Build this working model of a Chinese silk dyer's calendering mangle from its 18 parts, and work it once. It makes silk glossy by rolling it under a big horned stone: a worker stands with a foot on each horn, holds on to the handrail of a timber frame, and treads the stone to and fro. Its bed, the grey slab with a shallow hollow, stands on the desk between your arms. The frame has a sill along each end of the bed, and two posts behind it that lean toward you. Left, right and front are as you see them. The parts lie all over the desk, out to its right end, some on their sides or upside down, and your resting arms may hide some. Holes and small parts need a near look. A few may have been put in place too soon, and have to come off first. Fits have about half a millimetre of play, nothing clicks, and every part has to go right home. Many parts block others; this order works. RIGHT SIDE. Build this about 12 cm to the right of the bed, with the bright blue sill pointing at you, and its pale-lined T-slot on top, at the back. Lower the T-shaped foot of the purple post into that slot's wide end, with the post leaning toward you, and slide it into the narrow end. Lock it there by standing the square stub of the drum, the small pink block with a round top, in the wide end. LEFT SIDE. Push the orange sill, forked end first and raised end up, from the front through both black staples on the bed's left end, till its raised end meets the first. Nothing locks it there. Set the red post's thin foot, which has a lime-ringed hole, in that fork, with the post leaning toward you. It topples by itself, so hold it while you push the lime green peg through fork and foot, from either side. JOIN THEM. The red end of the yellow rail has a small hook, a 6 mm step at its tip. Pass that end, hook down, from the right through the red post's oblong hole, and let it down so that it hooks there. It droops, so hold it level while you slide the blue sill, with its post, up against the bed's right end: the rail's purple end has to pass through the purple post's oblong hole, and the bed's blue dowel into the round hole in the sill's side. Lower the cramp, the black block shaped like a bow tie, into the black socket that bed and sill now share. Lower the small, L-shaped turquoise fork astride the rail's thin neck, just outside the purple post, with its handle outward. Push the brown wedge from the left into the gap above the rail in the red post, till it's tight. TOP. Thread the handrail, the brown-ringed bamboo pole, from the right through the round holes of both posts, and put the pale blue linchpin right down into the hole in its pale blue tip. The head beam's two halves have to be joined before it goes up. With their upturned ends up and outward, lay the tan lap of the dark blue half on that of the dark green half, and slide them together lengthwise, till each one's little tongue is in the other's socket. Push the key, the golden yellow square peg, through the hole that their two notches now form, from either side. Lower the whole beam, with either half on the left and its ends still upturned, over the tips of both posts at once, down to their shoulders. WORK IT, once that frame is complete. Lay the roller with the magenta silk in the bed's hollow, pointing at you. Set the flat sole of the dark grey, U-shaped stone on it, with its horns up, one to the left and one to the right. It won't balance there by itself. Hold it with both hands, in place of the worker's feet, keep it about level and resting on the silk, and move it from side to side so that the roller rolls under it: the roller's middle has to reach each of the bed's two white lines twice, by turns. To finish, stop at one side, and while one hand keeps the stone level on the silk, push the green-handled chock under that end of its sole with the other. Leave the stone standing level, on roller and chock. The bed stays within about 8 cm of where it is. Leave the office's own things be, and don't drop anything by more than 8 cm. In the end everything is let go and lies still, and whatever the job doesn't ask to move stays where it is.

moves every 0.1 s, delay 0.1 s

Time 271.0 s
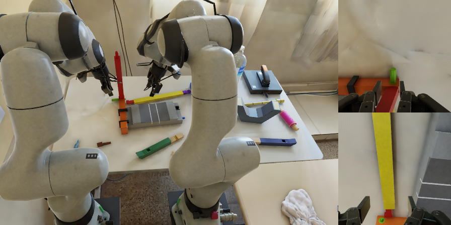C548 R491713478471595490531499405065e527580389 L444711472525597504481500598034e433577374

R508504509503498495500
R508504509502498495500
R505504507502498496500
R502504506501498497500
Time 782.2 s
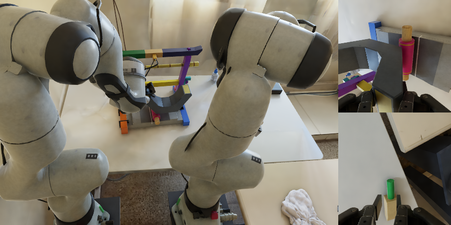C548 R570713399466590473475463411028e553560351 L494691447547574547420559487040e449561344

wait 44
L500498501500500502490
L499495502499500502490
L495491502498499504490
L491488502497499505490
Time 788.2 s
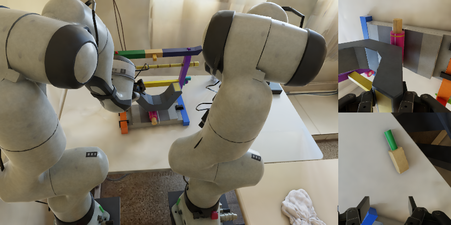C548 R552701420460590482441460430067e548559348 L482689448544577547419556484040e448560339

R465466527499519502500 L481497489
R466467526499518502500 L482497489
R465466526498518503500 L486497490
R465466526498519503500 L491497490
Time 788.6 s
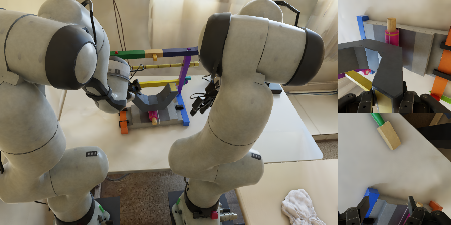C548 R543695429457589488429458443067e547559347 L478689447543577547419556483040e448559338

R466466525498519504500 L495496491
R466466525498519504500 L497496491
R467466524498518504500 L497497492
R469467523498517504500 L496497492
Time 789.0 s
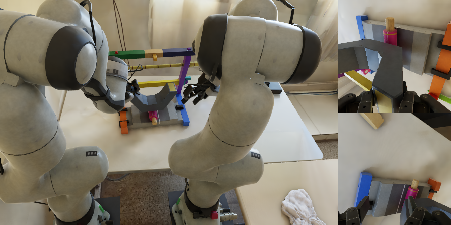C548 R534688438453588494421455459067e545558347 L477689447544577547419556484040e448559337

R477473516499513503500 L496497492
R480476513499511503500 L498497494
R483478511499510503500 L499498497
R484479510499510503500 L501499499
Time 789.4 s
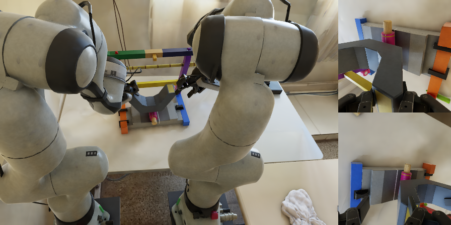C548 R527683444451587497417452471067e544558347 L476688445543577546418555484040e449559335

R485480509499509503500 L502500501
R487482507500507502500 L502501501
R489484506500506502500 L502501501
R490485505500506502500 L502501502
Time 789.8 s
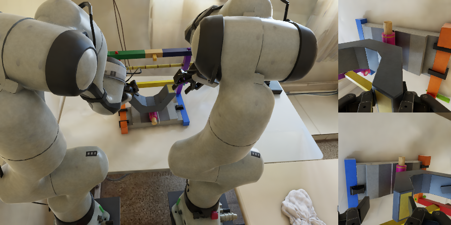C548 R524680448450586499416451478067e544558347 L476688444543577546418555484040e449559333

R490486505500506502500 L501501502
R490486505500505502500 L500501502
R491487505501505502500 L500501502
R493489503501504502500 L500501502
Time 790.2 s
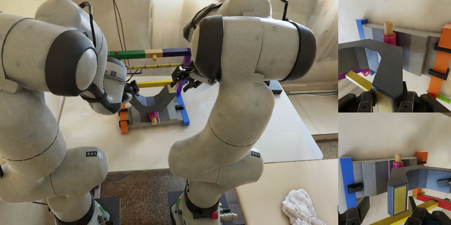C548 R522678449449586500415450482067e544558347 L476688444544577546418555484040e449559333

R495490502501503502500 L500501502
R497491501 L500501502
R497492500 L500501502
R497492500 L500501502
R497492500 L500501502
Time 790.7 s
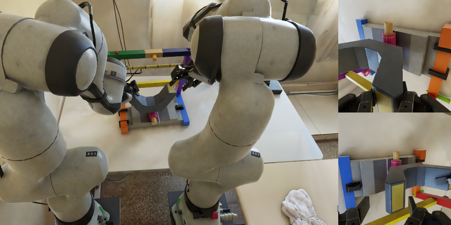C548 R521677450448586501416449483067e543558347 L476688444544577546418555484040e449559333

R498492500 L500501502
R498493499 L500502502
R500494498 L500502502
R501496497 L500502501
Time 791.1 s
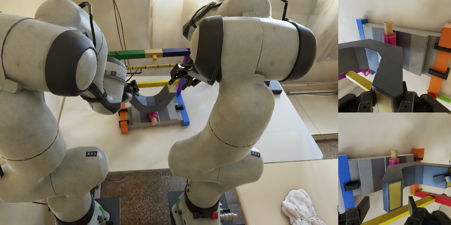C548 R520676451448585502416449484067e543558346 L476688444544577546418555484040e449559333

R501499497 L500502501
R501501496 L500502501
R500502496 L500502501
R500502497
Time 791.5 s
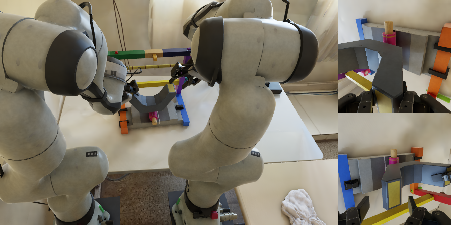C548 R521675451448585503416449484067e543558345 L476688445543577546418555484040e449559334

R500501498
hold
hold
hold
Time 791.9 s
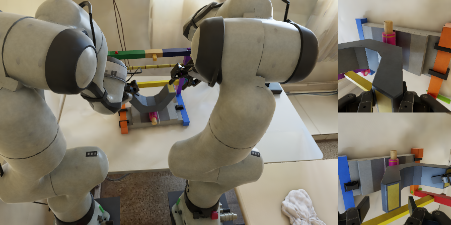C548 R521676450448585502416448484067e543558345 L476688445543577546418555484040e449559334

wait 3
R493513501 L500502499
R487524501 L499504499
R484531502 L499506499
R485535504 L499507499
R487534506 L500508499
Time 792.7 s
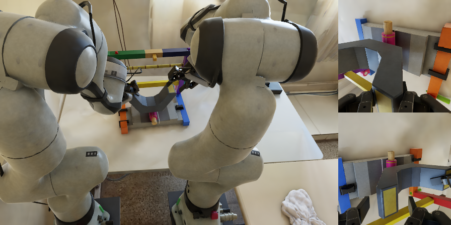C548 R517679449447585503416448485067e543558345 L476689445543578546418555484040e449559335

R490531508 L500507500
R493526509 L500505501
R495523509 L500504502
R495521509 L500503502
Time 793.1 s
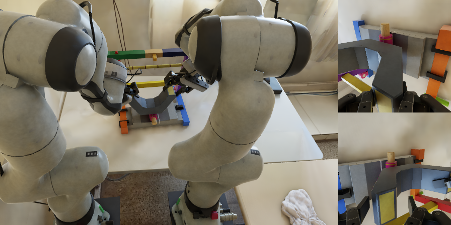C548 R514684448447585503416448485067e542559349 L476691444543578545418554484040e448559336

R495520509 L500503502
R495520509 L500503502
R494521508 L500503502
R495520508 L500504502
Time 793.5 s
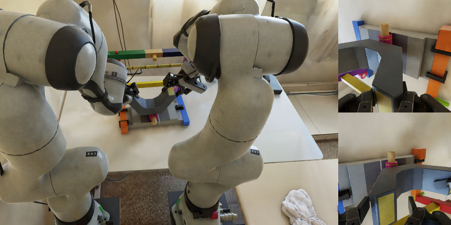C548 R513687448447585503416448486067e542559351 L476691444543578545418555484040e448559337

R496518508 L500504502
R497516508 L500503502
R498513508 L500503501
R499512508 L500503501
